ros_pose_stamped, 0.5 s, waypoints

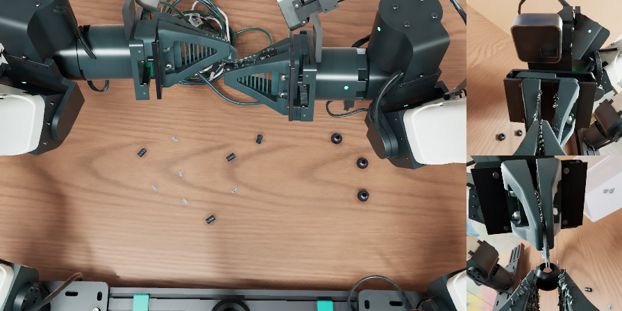R 252 1 188, 3 100 -5, 81 -5 -59, 14. L 269 19 214, 8 -100 -5, -81 -9 58, 2. Camera -8 -9 685, 32 2 -95, 3 -100 -1
right_pose: {position: {x: 0.2517, y: 0.0013, z: 0.1879}, orientation: {x: -0.649, y: -0.319, z: -0.324, w: 0.610}}
right_gripper: {position: 0.0143}
left_pose: {position: {x: 0.2691, y: 0.0191, z: 0.2139}, orientation: {x: 0.656, y: -0.306, z: 0.340, w: 0.600}}
left_gripper: {position: 0.0024}

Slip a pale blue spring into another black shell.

right_pose: {position: {x: 0.2518, y: 0.0013, z: 0.1877}, orientation: {x: -0.649, y: -0.319, z: -0.324, w: 0.610}}
right_gripper: {position: 0.0071}
left_pose: {position: {x: 0.2648, y: 0.0201, z: 0.2064}, orientation: {x: 0.657, y: -0.301, z: 0.339, w: 0.602}}
left_gripper: {position: 0.0000}
